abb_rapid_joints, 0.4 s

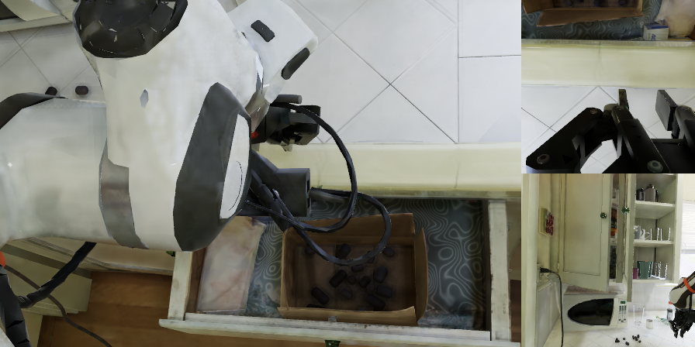R joints -7 0 -22 -137 3 145 -5, 465 -258 87, 12 -5 -99, 45 89 1, 33. Camera 174 -311 711, 38 11 -92, -35 -90 -26
MoveAbsJ [-7.4,0.1,-21.9,-136.5,2.7,145.5,-4.6], vmax, fine, tool0;
g_MoveTo 33.2;

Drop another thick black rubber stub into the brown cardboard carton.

MoveAbsJ [0.2,15.0,-18.2,-119.1,4.8,144.5,28.0], vmax, fine, tool0;
g_MoveTo 32.7;
